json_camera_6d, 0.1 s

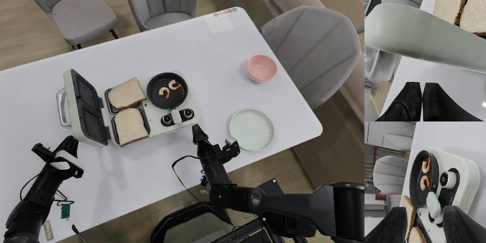R 53 36 660, -26 -71 65, 33 56 76, 31. L -339 62 621, 7 -71 70, 44 65 62, 0. Camera 784, 2 -37 -93
{"right": {"position": [0.053, 0.036, 0.660], "rotation": [0.905, -0.415, -0.089, 0.333, 0.565, 0.755], "gripper": 0.031}, "left": {"position": [-0.339, 0.062, 0.621], "rotation": [0.894, -0.266, -0.361, 0.443, 0.648, 0.619], "gripper": 0.000}}

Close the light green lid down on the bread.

{"right": {"position": [0.053, 0.036, 0.659], "rotation": [0.906, -0.415, -0.088, 0.332, 0.565, 0.755], "gripper": 0.032}, "left": {"position": [-0.308, 0.050, 0.616], "rotation": [0.896, -0.247, -0.369, 0.433, 0.671, 0.602], "gripper": 0.000}}
